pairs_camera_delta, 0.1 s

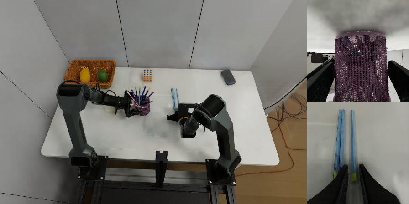R 151 50 1035, -3 -38 93, 100 -6 1, 18. L -78 20 1009, 87 17 46, -13 -83 55, 84. Camera 916, -1 -53 -85

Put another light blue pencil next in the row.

R: position x=-4 y=-35 z=-18 rotation rx=-2.1 ry=-5.9 rz=+1.6 grip=+1 | L: position x=+0 y=+0 z=+0 rotation rx=+0.1 ry=+0.0 rz=+0.0 grip=-6
